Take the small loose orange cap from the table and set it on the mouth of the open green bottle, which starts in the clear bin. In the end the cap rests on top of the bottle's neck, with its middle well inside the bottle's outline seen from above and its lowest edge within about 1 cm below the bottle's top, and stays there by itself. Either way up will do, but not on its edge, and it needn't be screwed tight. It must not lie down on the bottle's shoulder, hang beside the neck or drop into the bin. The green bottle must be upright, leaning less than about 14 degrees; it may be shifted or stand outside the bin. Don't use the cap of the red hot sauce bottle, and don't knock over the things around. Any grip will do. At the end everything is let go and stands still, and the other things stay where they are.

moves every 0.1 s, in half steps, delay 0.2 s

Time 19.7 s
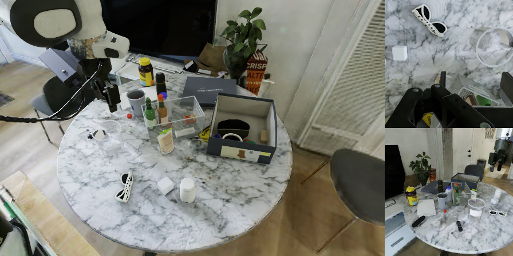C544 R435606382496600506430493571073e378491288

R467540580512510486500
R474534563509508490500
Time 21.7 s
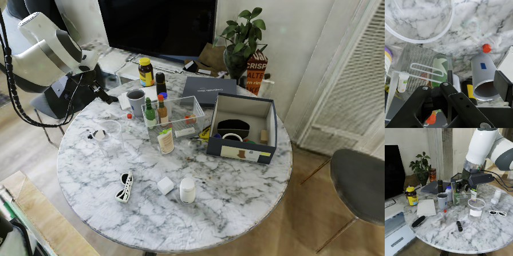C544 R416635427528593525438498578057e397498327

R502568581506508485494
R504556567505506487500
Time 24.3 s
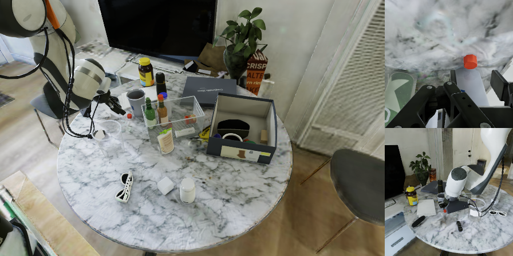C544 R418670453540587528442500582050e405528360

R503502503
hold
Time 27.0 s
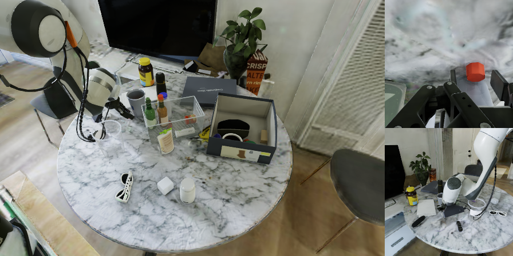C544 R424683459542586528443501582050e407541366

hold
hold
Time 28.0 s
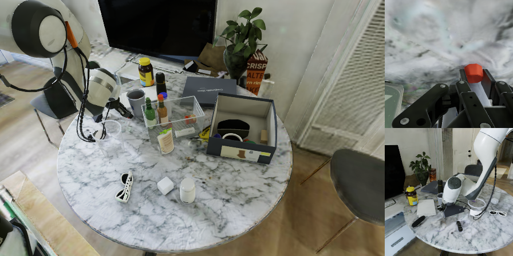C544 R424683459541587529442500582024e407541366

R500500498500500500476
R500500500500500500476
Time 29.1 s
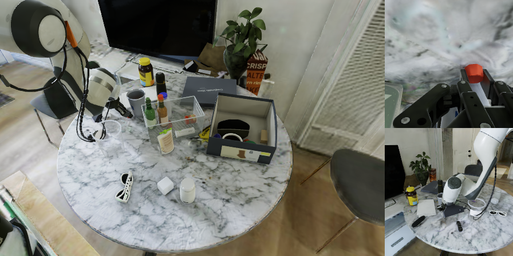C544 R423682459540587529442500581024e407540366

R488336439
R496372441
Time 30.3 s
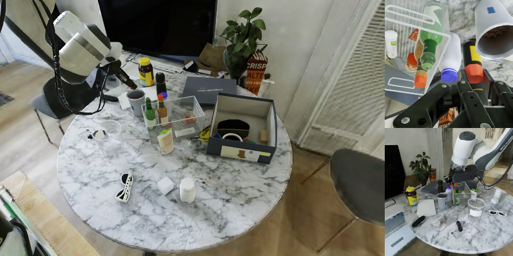C544 R441632448541586530442500581024e405507339

R527490466
R522492469
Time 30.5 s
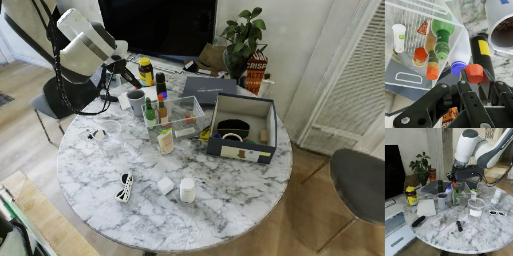C544 R446630446541586530442500581024e406506337

R518494469
R516496471
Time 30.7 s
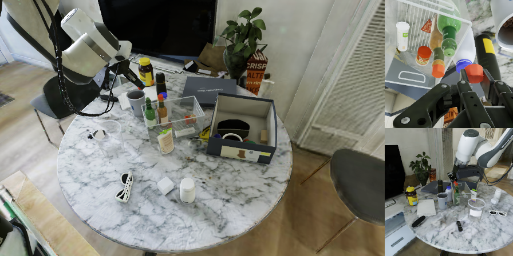C544 R449630445541586529442500581024e407506336

R515496473
R515498473
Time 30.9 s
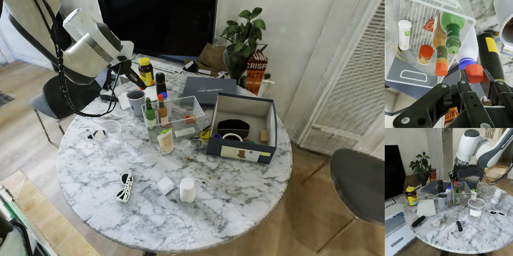C544 R450630444541586529442500581024e407506336

R515498475
R515500475
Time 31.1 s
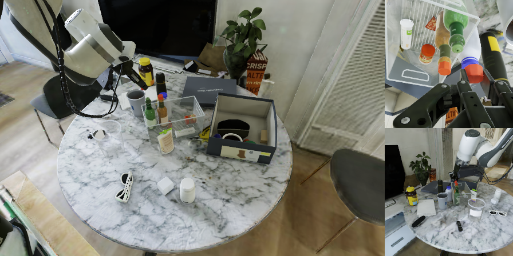C544 R452630444541586529442500581024e408506336

R508500477
R503500480
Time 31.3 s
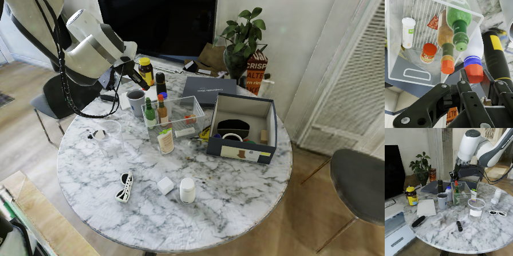C544 R453630443541586529442500581024e408506336

R497500481
R496500483
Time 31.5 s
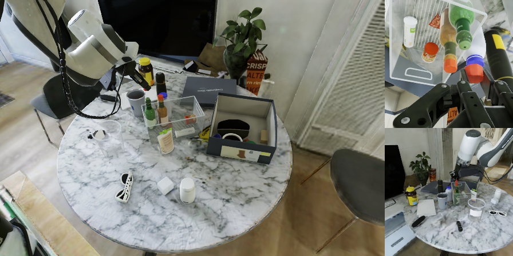C544 R455630443541586529442500581024e408506336

R496500483
R496500483
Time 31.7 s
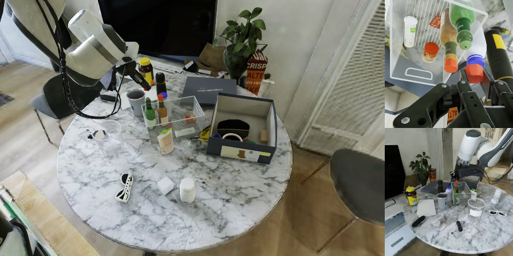C544 R455630443541586529442500581024e408506335

R496498484
R497496487
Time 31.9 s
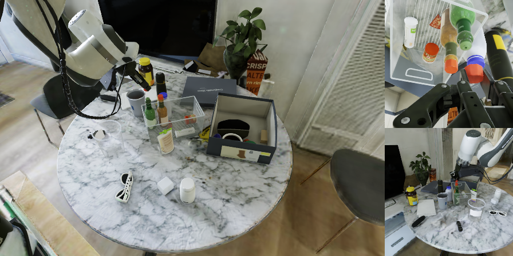C544 R455631442541586529442500581024e408506335

R496492491
R497492495
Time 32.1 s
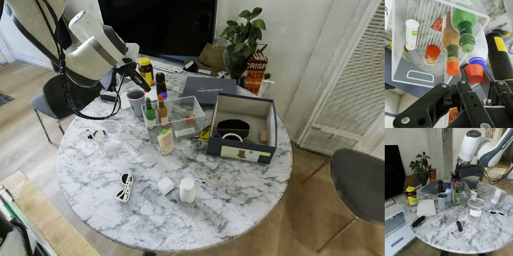C544 R455631441540587528442500582024e408506335

R497494497
hold
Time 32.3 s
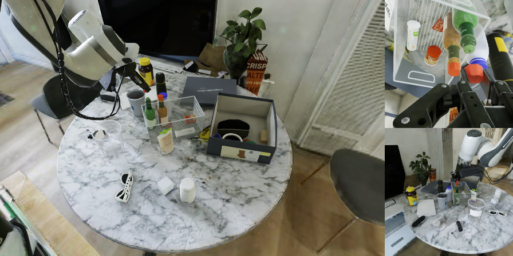C544 R454630441540587528442500582024e408505334

hold
hold
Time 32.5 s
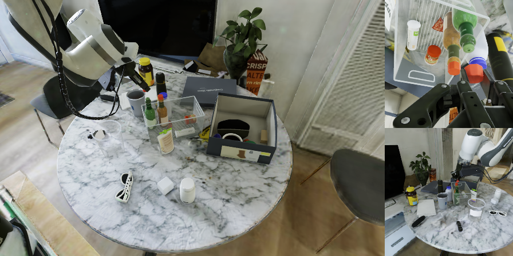C544 R454630440540587528442500582024e408505334

R501504502
R501502502
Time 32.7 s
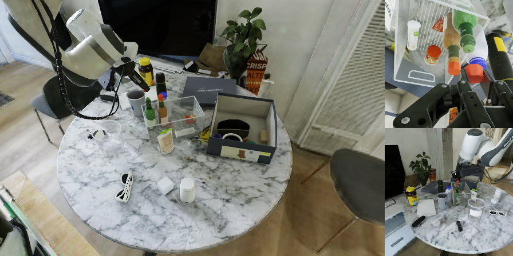C544 R454630440540587528442500582024e408505334

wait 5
R503514503
R506526501
R506536501
R507542504
R509540506
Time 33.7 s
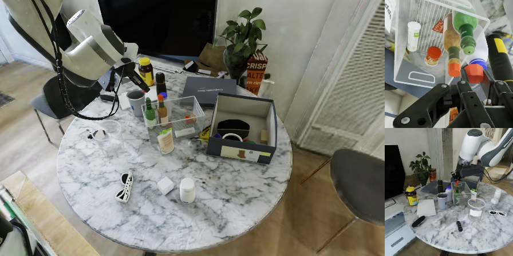C544 R454632440540587528442501582024e408505335

R507528512
R506522516505498497490
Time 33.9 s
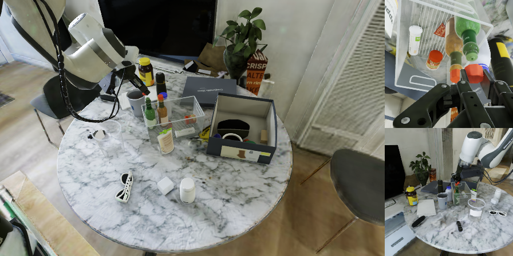C544 R454634439540588527443501582024e409506335

R505520520507498498490
R504522517507498498490
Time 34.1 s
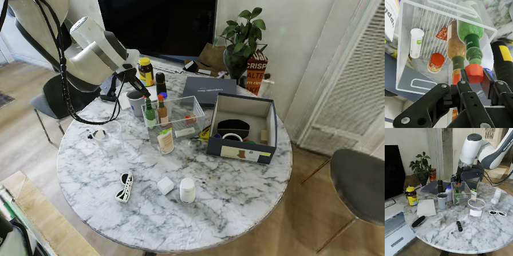C544 R454636438540588526443502582024e410507336

R502522515
R502526515
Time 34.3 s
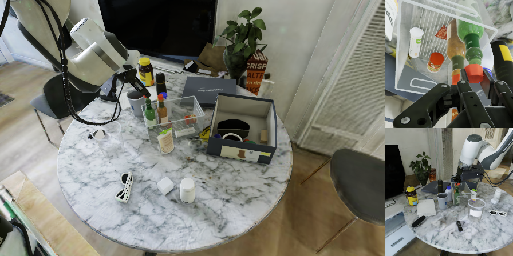C544 R454636439540587527443501582024e410507337

R502524515
R502518517
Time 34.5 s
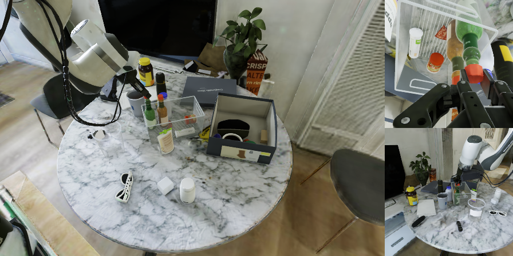C544 R454638438541587527443501582024e410508337

R502512517
R502508517
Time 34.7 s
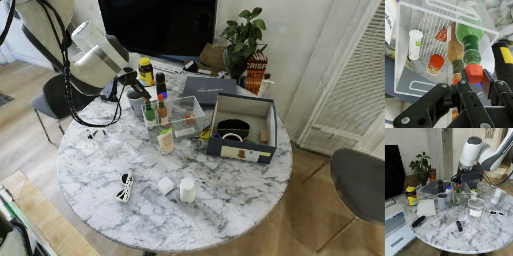C544 R454639438540587527443501582024e410508338

R502506517
R502506515
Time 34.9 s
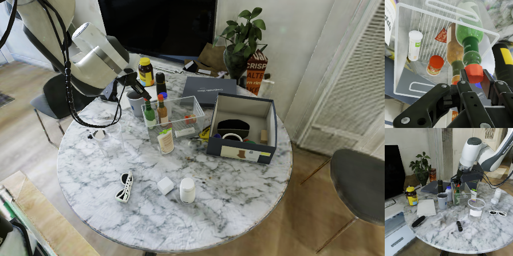C544 R454639438540588527443501582024e411508338

R502506515
R503506513
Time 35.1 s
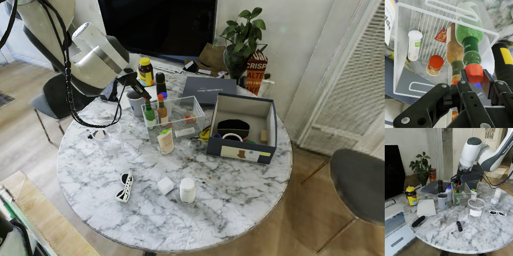C544 R454639439540587527443501582024e411509338

R502506509
R500502506
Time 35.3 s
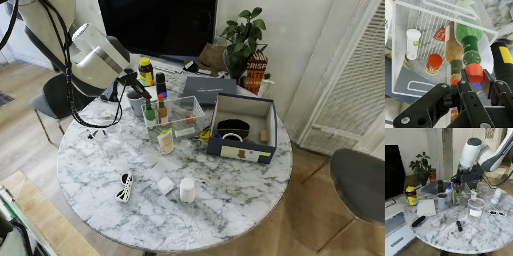C544 R455640440541587528442500582024e411509339

hold
hold
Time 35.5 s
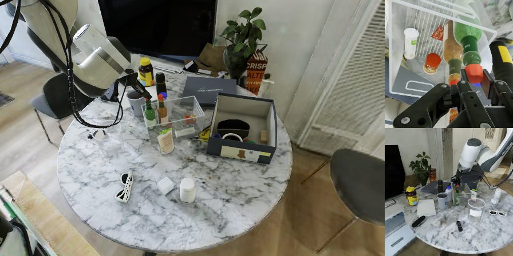C544 R455640441541587529442500582024e411509340

hold
hold
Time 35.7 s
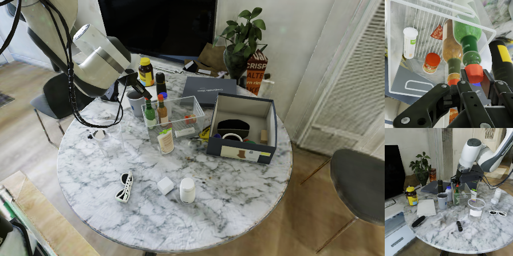C544 R455640441541587529442500582024e411510340

R500502498498500500517
R500502498498500500517
R500502498498500500517
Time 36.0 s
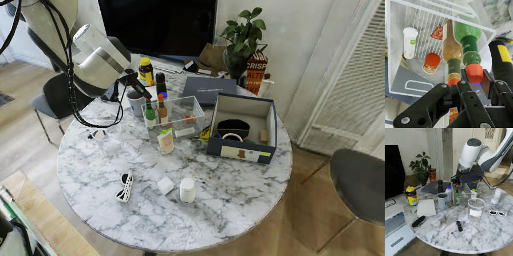C544 R455640441541587529442500582024e411510340

R500500498500500500509
hold
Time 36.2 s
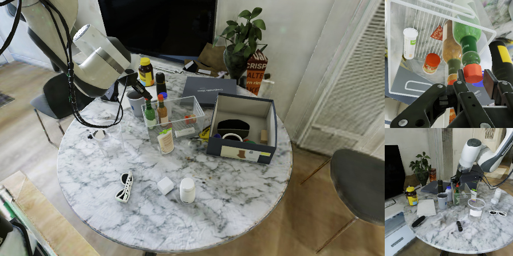C544 R455641440541587529442500582041e411510340

R502494500
R502494500
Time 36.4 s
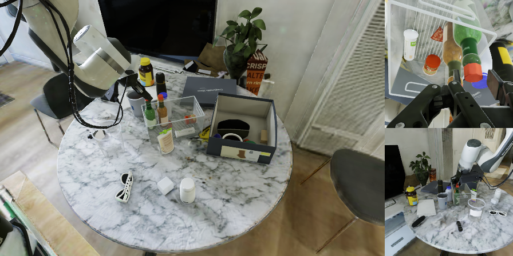C544 R455641440541587529442500582041e411510340

R502494500
R500496498
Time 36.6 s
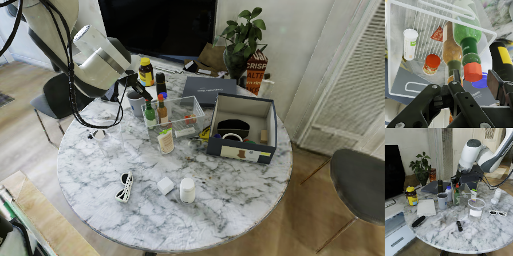C544 R455641441541587529442500582041e411510340

hold
hold
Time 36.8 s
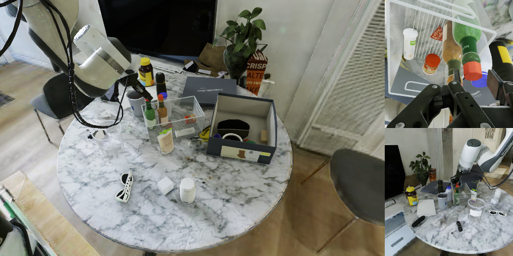C544 R455640441541587529442500582041e411510340

R499486498
R499474498
R499452498500500500508
R499436496498500500508
R496422493498500501526
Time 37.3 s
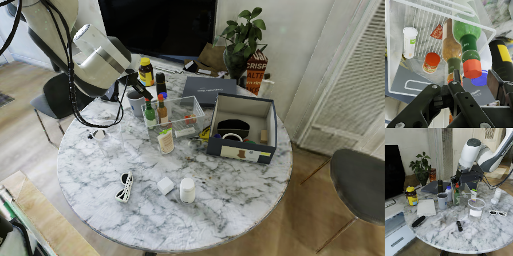C544 R455639441541586530442500582043e410509339

R494418484496500501519
R494428476494502500536
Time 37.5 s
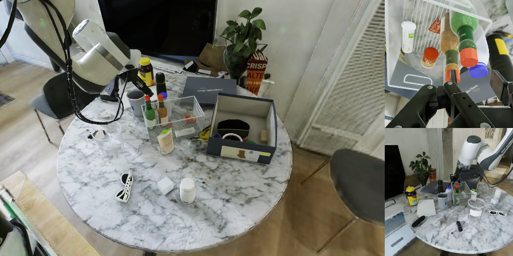C544 R455635443541586531442499581051e410508338

R493442471492502500526
R491466469492502500517
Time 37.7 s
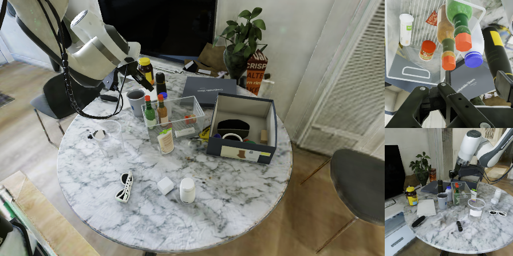C544 R456629444540586532442498581066e408506335

R491484471492502500508
R493498471491502502500
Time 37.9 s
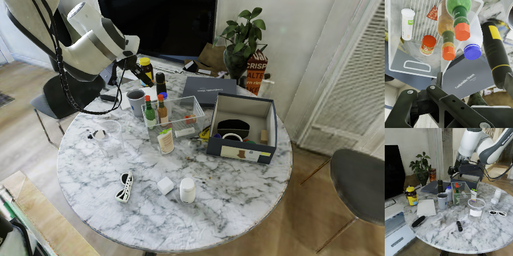C544 R456623444541586532442498581088e407504333

R494504474493502502500
R496504476493502502500
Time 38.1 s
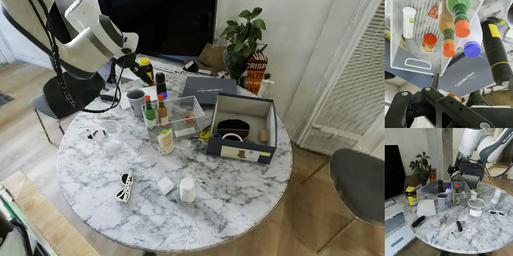C544 R455622444541586532442498581088e406503332

R495502478494502500500
R495498480494502500500
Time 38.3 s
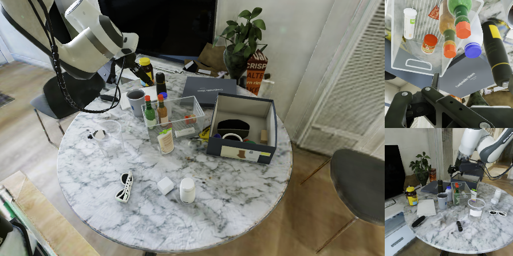C544 R455623443541586531442498581088e406503332

R495496486
R498496493
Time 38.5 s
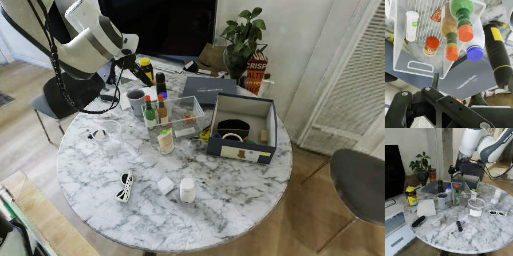C544 R455623441541587529442500582088e406503331

R501498496
hold
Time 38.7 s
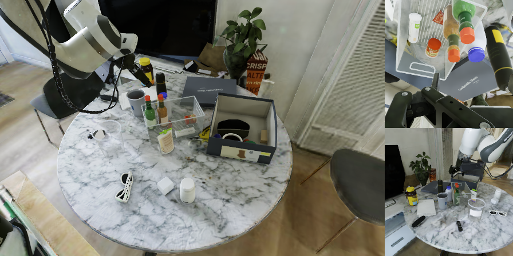C544 R455623441541587529442500582088e406502331

hold
hold
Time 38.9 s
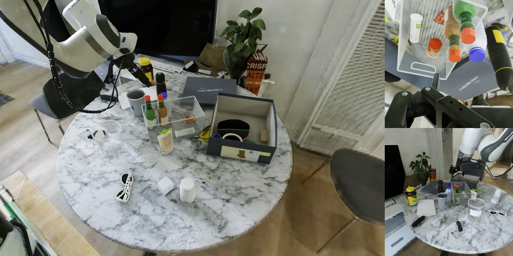C544 R455622440541587528442501582088e405502330

R499502504
R499502504
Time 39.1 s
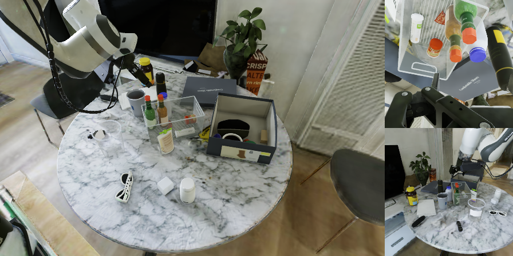C544 R455622440541587528442501582088e405502330

R499502504
R499502504
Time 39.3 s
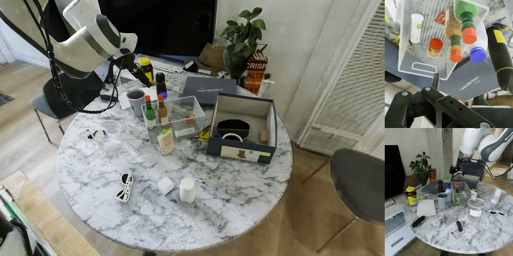C544 R455622440541587528442501582088e405502330

R499502504
R499502504
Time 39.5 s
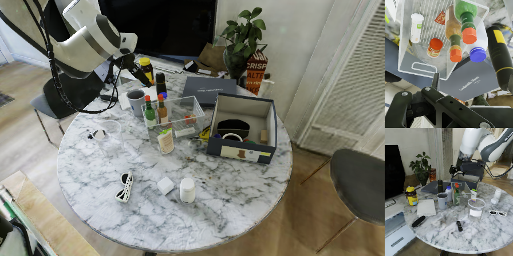C544 R455622440541587528442501582088e405502330

R499502504
R499502504
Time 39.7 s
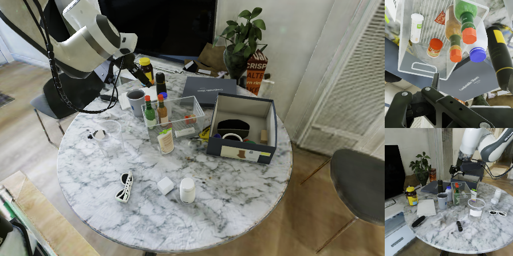C544 R455622440541587528442501582088e405502330

R499502504
R499502504
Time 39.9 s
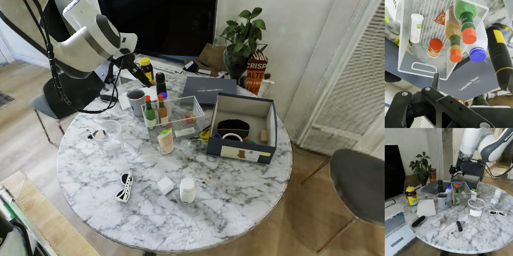C544 R455622440541587528442501582088e405502330

hold
hold
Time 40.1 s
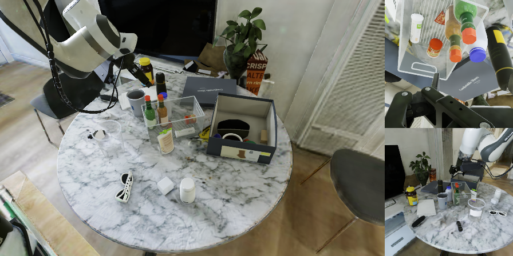C544 R455622440541587528442501582088e405502330

hold
hold
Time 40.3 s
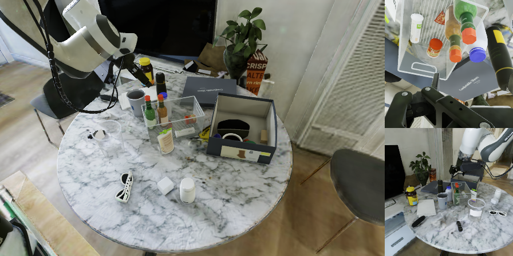C544 R455622440541587528442501582088e405502330

done
